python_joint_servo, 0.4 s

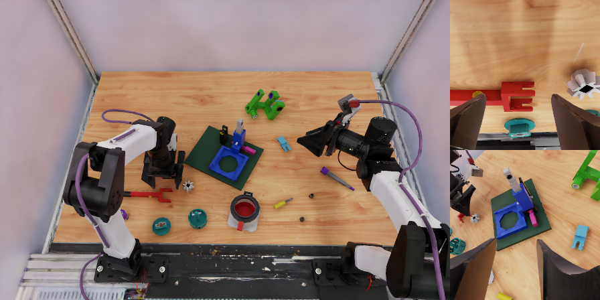R joints -4 68 38 13 -55 9, 322 -185 214, 60 78 -17, 68 -61 -40, 47. L joints -14 101 62 -50 0 -12, 259 233 33, 1 -1 -100, -2 -100 0, 72. Camera -172 22 954, 52 2 -86, 1 -100 -2
right.servo_j([-0.070, 1.191, 0.656, 0.230, -0.957, 0.163])
right.gripper.move(0.047)
left.servo_j([-0.238, 1.769, 1.082, -0.870, -0.003, -0.214])
left.gripper.move(0.072)

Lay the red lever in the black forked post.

right.gripper.move(0.048)
left.servo_j([-0.234, 1.800, 1.038, -0.815, -0.005, -0.206])
left.gripper.move(0.073)
